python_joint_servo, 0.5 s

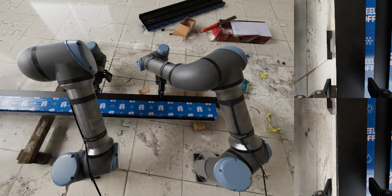R joints -57 -146 -69 -144 123 90, 372 -72 86, -100 0 -2, -2 -1 100, 60. L joints -75 -140 -80 -138 105 89, 372 358 93, -100 0 -2, -2 -1 100, 60. Camera 72 11 774, 41 1 -91, 3 -100 0
right.servo_j([-0.991, -2.550, -1.201, -2.508, 2.152, 1.566])
right.gripper.move(0.060)
left.servo_j([-1.315, -2.439, -1.403, -2.414, 1.829, 1.554])
left.gripper.move(0.060)

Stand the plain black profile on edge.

right.servo_j([-0.987, -2.542, -1.207, -2.504, 2.153, 1.566])
left.servo_j([-1.312, -2.432, -1.413, -2.408, 1.830, 1.554])
